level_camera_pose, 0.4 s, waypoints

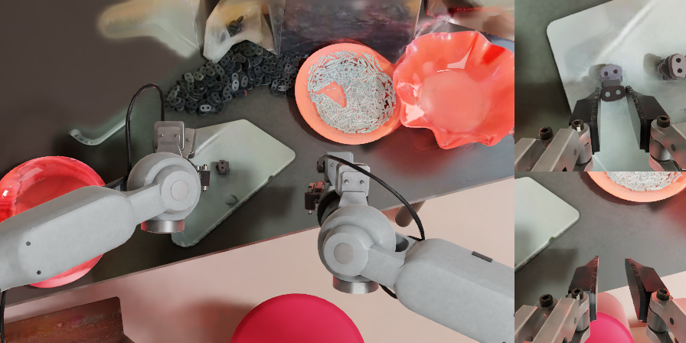R 115 1248 388, 0 87 49, 100 0 1, 26. L -119 1327 431, 1 94 34, 100 0 -4, 21. Camera 1376, 0 95 31, 100 0 0
R529812347500587549600500501026 L470832358501594534600500496021

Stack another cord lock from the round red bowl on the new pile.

L470833362501594534600500496014
